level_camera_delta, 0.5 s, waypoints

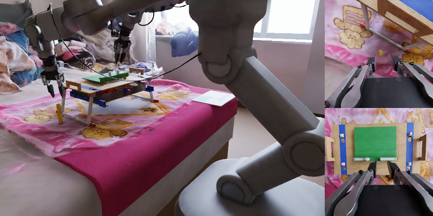R -222 212 1324, -27 94 21, 62 0 78, 31. L -466 327 1099, 2 98 17, 99 0 -11, 35. Camera 466, 0 33 94, 100 0 0

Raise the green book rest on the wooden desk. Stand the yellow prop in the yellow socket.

R492547506501499500501 L496542500499498500501
